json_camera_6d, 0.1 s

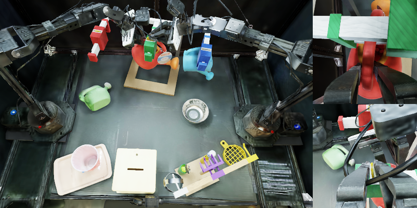R -18 -254 709, -92 -1 38, 19 -87 45, 5. L -52 -271 822, 60 24 76, -5 96 -27, 15. Camera 840, 2 -45 -89
{"right": {"position": [-0.018, -0.254, 0.709], "rotation": [-0.331, -0.489, -0.807, 0.194, -0.872, 0.449], "gripper": 0.005}, "left": {"position": [-0.052, -0.271, 0.822], "rotation": [0.795, -0.127, -0.593, -0.045, 0.963, -0.267], "gripper": 0.015}}

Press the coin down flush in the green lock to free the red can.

{"right": {"position": [-0.018, -0.260, 0.704], "rotation": [-0.322, -0.485, -0.813, 0.197, -0.875, 0.443], "gripper": 0.000}, "left": {"position": [-0.052, -0.274, 0.820], "rotation": [0.791, -0.127, -0.598, -0.042, 0.965, -0.261], "gripper": 0.000}}
